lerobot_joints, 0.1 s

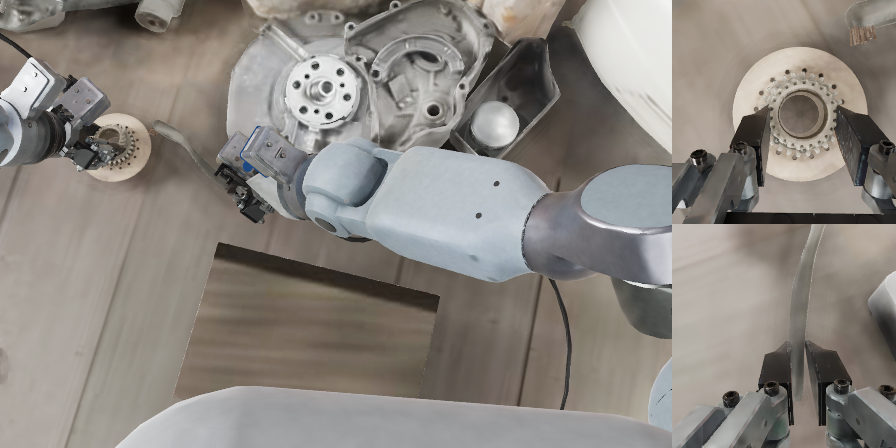R joints -9 88 -83 51 70 -15 -1, 462 186 43, 23 53 -82, 90 -43 -2, 11. L joints 3 -40 85 -59 -73 9 16, 510 354 53, 34 -26 -91, -61 -79 -1, 38. Camera 90 20 1186, 28 2 -96, 8 -100 0
{"right_j1.pos": -9.1, "right_j2.pos": 88.1, "right_j3.pos": -83.2, "right_j4.pos": 51.4, "right_j5.pos": 70.1, "right_j6.pos": -15.0, "right_j7.pos": -0.8, "right_grip.pos": 11, "left_j1.pos": 3.3, "left_j2.pos": -40.2, "left_j3.pos": 85.2, "left_j4.pos": -59.0, "left_j5.pos": -72.8, "left_j6.pos": 8.7, "left_j7.pos": 16.0, "left_grip.pos": 37}

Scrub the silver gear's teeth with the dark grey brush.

{"right_j1.pos": -10.9, "right_j2.pos": 89.0, "right_j3.pos": -81.7, "right_j4.pos": 47.8, "right_j5.pos": 67.5, "right_j6.pos": -14.7, "right_j7.pos": -1.7, "right_grip.pos": 0, "left_j1.pos": 4.7, "left_j2.pos": -41.6, "left_j3.pos": 85.2, "left_j4.pos": -55.0, "left_j5.pos": -73.2, "left_j6.pos": 7.5, "left_j7.pos": 17.8, "left_grip.pos": 19}
